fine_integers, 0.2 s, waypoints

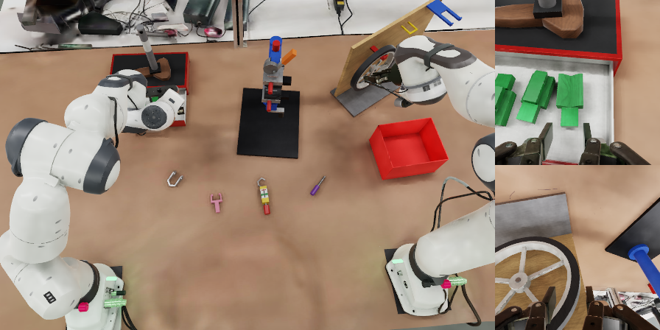R 607 -440 220, 49 42 -76, -47 86 18, 39. L 615 289 61, 58 5 -82, 8 -100 0, 38. Camera -164 24 1267, 41 -2 -91, -6 -100 -1
60660,-43984,21952,-5324,24229,4355,3851,61511,28944,6090,-29639,-1196,-9422,3829

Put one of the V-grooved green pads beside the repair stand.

60664,-43976,21965,-5314,24238,4366,3784,62884,29016,4307,-29707,-1188,-9351,3782
